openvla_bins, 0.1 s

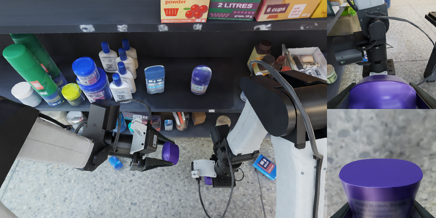R 193 243 713, 2 56 83, 3 -83 56, 51. L 13 111 509, 96 19 18, -8 86 -50, 51. Camera 554, 0 -53 -85

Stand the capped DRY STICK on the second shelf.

131 128 121 129 119 137 23 135 130 130 130 129 129 25
